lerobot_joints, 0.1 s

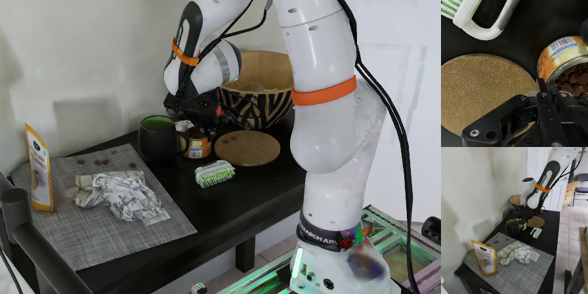R joints 19 22 -27 -135 1 160 57, 528 -102 60, 7 -15 -99, 90 44 0, 5. Camera -604 737 865, 68 -53 -51, -61 -79 0
{"j1.pos": 19.4, "j2.pos": 21.7, "j3.pos": -26.9, "j4.pos": -134.7, "j5.pos": 1.3, "j6.pos": 160.0, "j7.pos": 56.5, "grip.pos": 6}

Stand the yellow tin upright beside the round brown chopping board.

{"j1.pos": 19.3, "j2.pos": 21.2, "j3.pos": -26.9, "j4.pos": -134.9, "j5.pos": 1.3, "j6.pos": 159.8, "j7.pos": 56.4, "grip.pos": 0}
